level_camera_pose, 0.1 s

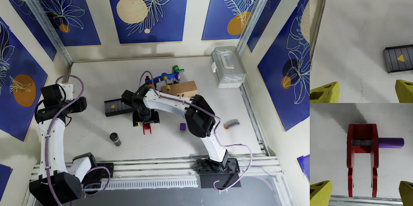R -68 838 398, 2 100 -2, 99 -1 13, 74. L -397 712 455, -8 73 68, 99 0 11, 60. Camera 941, -3 85 53, 100 3 0
R483709350502600498599499513074 L401678364492573568599500511060

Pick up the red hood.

R482716350500600499599500513074
